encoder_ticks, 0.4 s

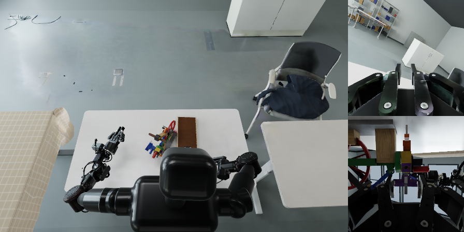R joints 54 -23 -19 90 61 27 14, 323 29 123, 43 86 -28, -89 45 0, 50. L joints -9 39 -50 -69 85 24 -29, 469 335 170, 95 -31 0, -27 -82 50, 21. Camera -134 13 1267, 54 -1 -84, 1 -100 2
2661,1784,1831,3072,2747,2350,2212,50,1951,2495,1476,1260,3018,2325,1712,21

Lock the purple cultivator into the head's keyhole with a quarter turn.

2663,1797,1828,3058,2753,2354,2213,7,1951,2495,1476,1260,3018,2325,1712,21
